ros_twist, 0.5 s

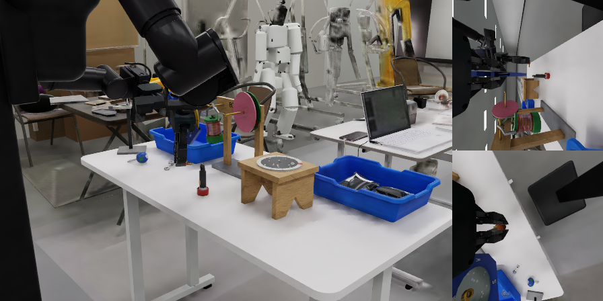R 289 -43 126, 10 27 -96, 43 86 29, 14. L 365 89 235, 1 -95 -31, 100 1 0, 12. Camera -436 -1059 540, 64 71 -30, 75 -67 -1

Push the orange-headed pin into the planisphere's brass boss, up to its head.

right_twist: {linear: {x: -0.016, y: 0.077, z: 0.125}, angular: {x: 0.45, y: -0.37, z: 0.39}}
right_gripper: {position: 0.000}
left_twist: {linear: {x: 0.000, y: 0.000, z: 0.000}, angular: {x: 0.00, y: 0.00, z: 0.00}}
left_gripper: {position: 0.000}
